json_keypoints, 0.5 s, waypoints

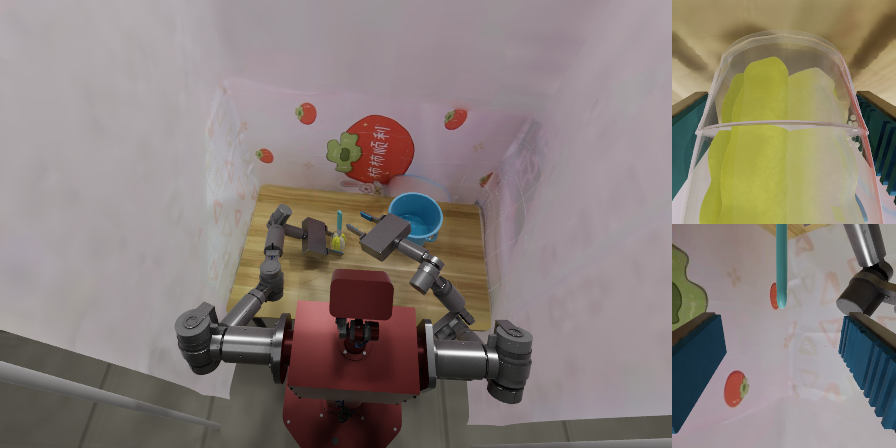R 439 -5 311, 60 72 -34, -77 64 0, 59. L 490 56 28, 10 -79 -61, 99 13 0, 67. Camera -157 31 1303, 51 3 -86, 6 -100 0
{"right": {"points": [366.8, -91.5, 351.9, 469.4, -30.2, 310.9, 408.5, 20.5, 310.9]}, "left": {"points": [478.2, 150.1, 101.5, 533.6, 61.4, 28.3, 447.1, 50.2, 28.3]}}

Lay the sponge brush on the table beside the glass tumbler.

{"right": {"points": [359.3, -99.2, 313.9, 461.3, -37.4, 272.7, 401.0, 12.6, 272.7]}, "left": {"points": [478.1, 150.0, 101.5, 525.8, 60.4, 28.3, 455.0, 51.1, 28.3]}}
